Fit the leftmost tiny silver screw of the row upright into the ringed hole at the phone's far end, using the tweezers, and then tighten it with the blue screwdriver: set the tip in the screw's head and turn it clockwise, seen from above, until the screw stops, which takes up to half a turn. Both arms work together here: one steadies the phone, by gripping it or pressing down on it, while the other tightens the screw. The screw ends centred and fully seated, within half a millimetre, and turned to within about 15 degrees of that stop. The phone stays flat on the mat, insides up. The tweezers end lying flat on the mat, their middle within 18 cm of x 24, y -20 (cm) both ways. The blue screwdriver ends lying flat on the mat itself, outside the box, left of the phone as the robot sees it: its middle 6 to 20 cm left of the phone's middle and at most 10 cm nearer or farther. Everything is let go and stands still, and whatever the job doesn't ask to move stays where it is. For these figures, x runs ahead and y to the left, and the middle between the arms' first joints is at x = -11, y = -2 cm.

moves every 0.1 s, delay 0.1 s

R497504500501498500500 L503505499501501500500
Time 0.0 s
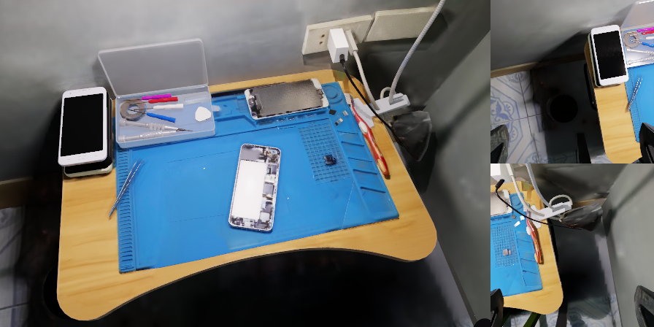C564 R589564311498588548600501503098 L410564299500588547600499502098

R493508501502497501500 L506510499501502500500
R484517501505492502489 L514521496503504499487
R476521502508488503489 L521525496506507499487
R477513502509488503494 L518518497507506499493
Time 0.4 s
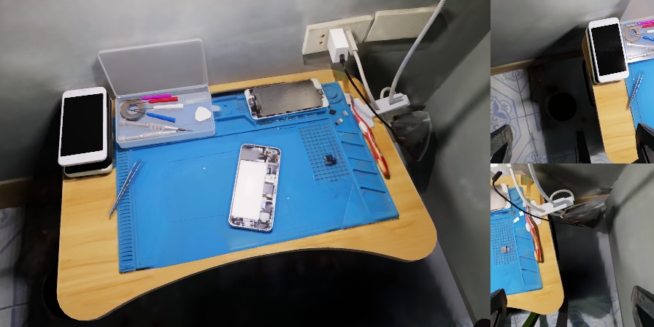C564 R587570311496588546600502505091 L412570298501589545600499500089

R475511506512487503488 L519517501509506499486
R473513510513486504489 L521519504510506498486
R469520508513484504494 L526528501509507498492
R468520509514483505489 L526528501510507498485
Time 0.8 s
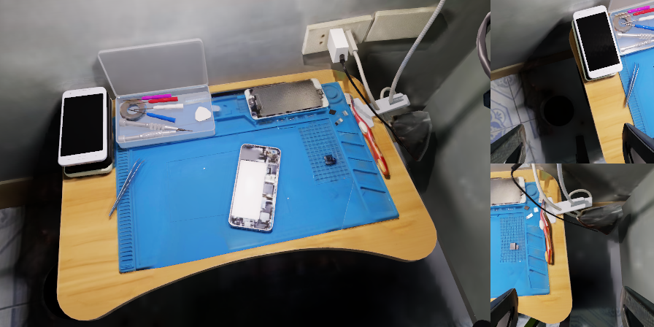C564 R581579310488586550599504516077 L419580295505588548600499492072

R468518510515482505489 L526527503511507497486
R467517511515482505494 L524526504511507497493
R466516511515482505488 L524526505511507497486
R466517511516482505488 L525526505512507497486
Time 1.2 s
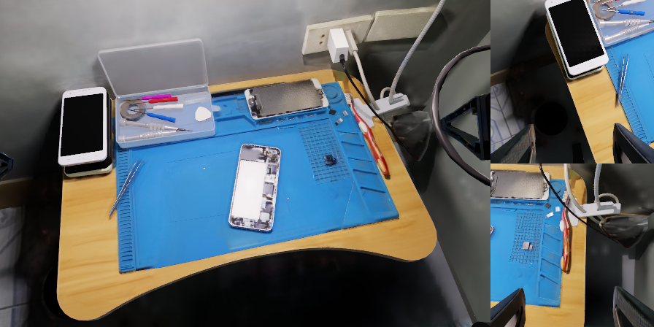C564 R571591310476581554594507532061 L427594293511585552598498482053

R466517511516482505494 L526526504512507497492
R466516511516482506489 L526526504512507497486
R466514511516482506489 L525525506512506497486
R466514511516482506494 L525525506511506497492
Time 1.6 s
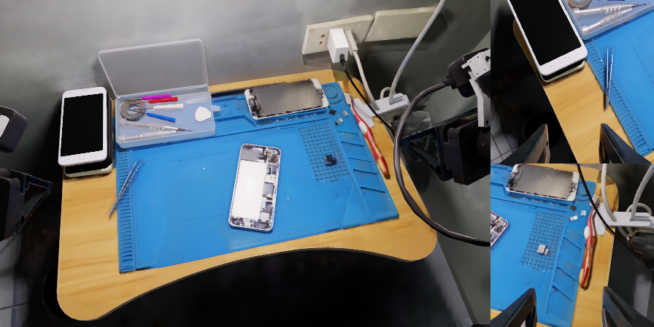C564 R562602311464575555588508546044 L436607291518581555596498472032

R465514510517482506488 L525525508511505497490
R464515510517481506488 L525524510511504497491
R465515510516482506494 L524522511511503497495
R465517511516482506491 L522519514510501497500
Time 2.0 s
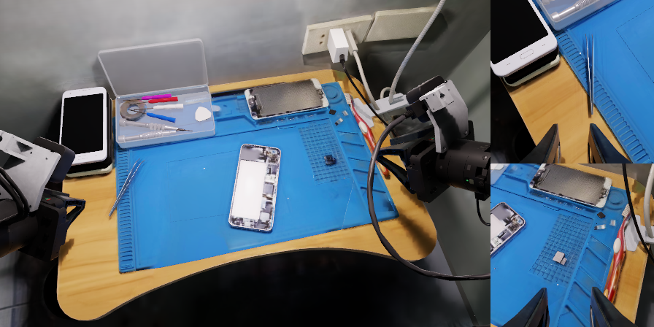C564 R554611311454569555581508558033 L442618290523579557593498464023

R464517511516483507491 L520518516509499497500
R467514511515484506495 L517514516507498497500
R469512513514487506500 L514508515507498497500
R471508515514489505500 L511501514507498497500
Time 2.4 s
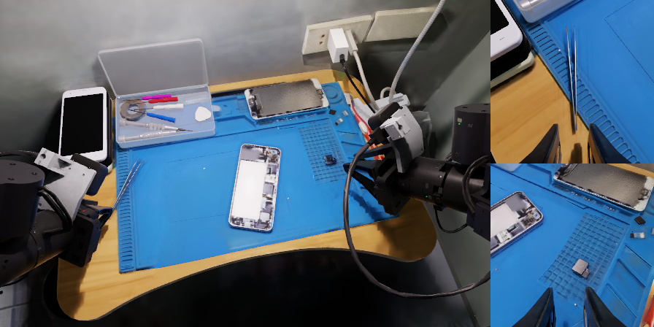C564 R545623312443563552571507570024 L448628291524578558593499462023

R473508513513491505500 L509497513507498497500
R479502510511493504500 L506498509505498498500
R483499510509495504500 L503498506503498498500
R485497510508497504500 L502498504503499499500
